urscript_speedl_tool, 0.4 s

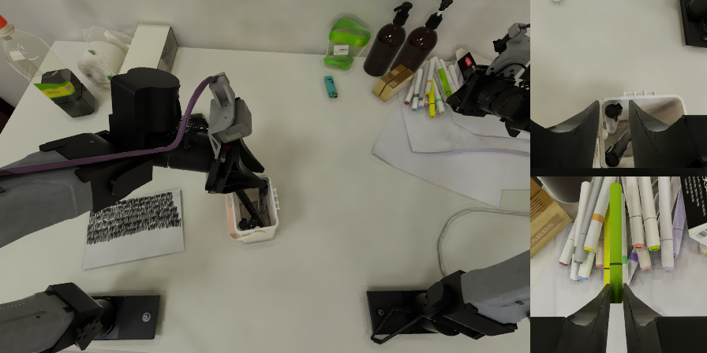R 467 487 419, 4 54 84, 100 4 -8, 12. L -8 397 174, 95 33 0, 6 -16 -98, 28. Camera 564, 0 92 39, 100 -1 0

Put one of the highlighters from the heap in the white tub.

speedl(in_tool([0.034, -0.070, -0.115, -0.09, -0.25, 0.29]), a=5) # right
rq_move(255) # right
speedl(in_tool([0.003, -0.028, -0.012, 0.02, -0.30, 0.03]), a=5) # left
rq_move(153) # left
